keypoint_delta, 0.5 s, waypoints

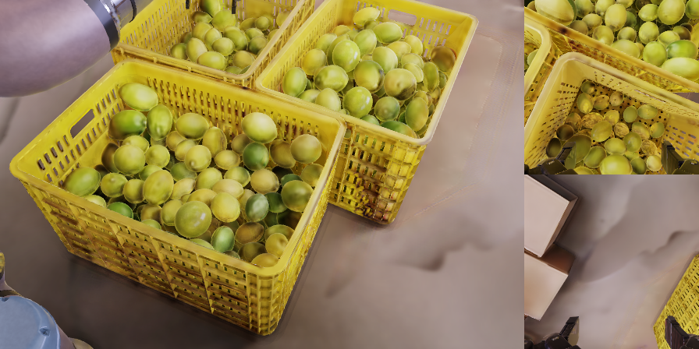R 574 407 362, 11 88 46, -97 0 25, 87. L -99 485 849, -9 100 -4, -100 -9 2, 87. Camera 828, 1 76 64, 100 -1 0

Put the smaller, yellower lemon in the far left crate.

R500500500504500499496500501 L499495497497500500506500500
